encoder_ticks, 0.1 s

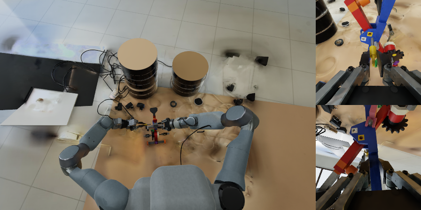R joints -152 -64 63 87 -120 -28 4, 445 50 265, 11 83 -54, -97 -4 -26, 18. L joints 10 -39 61 -64 -46 -27 50, 470 134 228, 8 -87 -49, -100 -4 -8, 13. Camera 66 52 1517, 40 -2 -92, -5 -100 0
320,1314,2764,3042,680,1727,2090,18,2167,1603,2739,1314,1524,1743,2619,13

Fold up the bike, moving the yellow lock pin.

309,1327,2797,3029,675,1744,2124,0,2161,1593,2737,1332,1511,1750,2636,0
